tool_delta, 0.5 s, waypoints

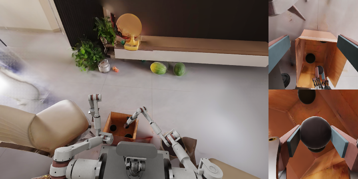R -49 1264 610, -38 93 -2, 69 29 66, 50. L -327 1066 586, -3 100 0, 5 0 100, 78. Camera 1478, 2 74 67, 100 -3 0

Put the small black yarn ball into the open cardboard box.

R482518649481504520458 L498499500500500500500
